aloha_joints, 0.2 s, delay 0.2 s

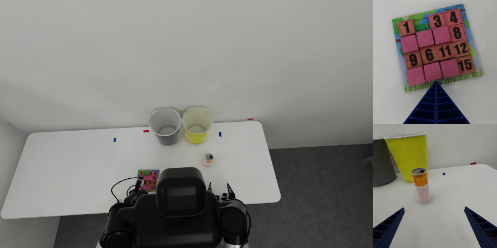R joints 63 -9 16 -120 -1 -28 -85, 187 -243 132, 98 -7 -19, -8 -99 -7, 103. L joints 35 33 -15 -136 13 55 83, 195 233 21, 48 -14 -86, -28 -96 0, 0. Camera -32 -39 1346, 47 -2 -88, -6 -100 -1
[0.617, 0.570, -0.258, -2.371, 0.221, 0.955, 1.448, 0.00, 1.102, -0.162, 0.281, -2.088, -0.026, -0.485, -1.492, 1.00]

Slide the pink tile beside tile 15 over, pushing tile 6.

[0.475, 0.552, -0.255, -2.322, 0.250, 1.043, 1.437, 0.00, 1.102, -0.162, 0.281, -2.088, -0.026, -0.485, -1.492, 1.00]
